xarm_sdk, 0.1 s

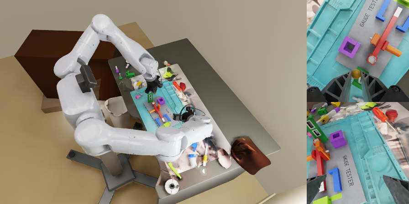R 496 -88 91, 2 76 -65, 94 -24 -25, 81. L 414 110 132, 16 -5 -99, -84 -54 -11, 12. Camera 68 -577 1118, 26 51 -82, 89 -45 0
right.set_servo_cartesian([495.6, -88.2, 90.5, -159.2, -46.1, 60.4])
right.set_gripper_position(838)
left.set_servo_cartesian([414.2, 109.7, 132.2, -173.7, -7.2, -58.2])
left.set_gripper_position(125)

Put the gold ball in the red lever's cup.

right.set_servo_cartesian([495.7, -88.5, 90.4, -159.2, -46.1, 60.4])
right.set_gripper_position(850)
left.set_servo_cartesian([399.4, 90.1, 113.8, -174.4, -6.3, -58.3])
left.set_gripper_position(0)
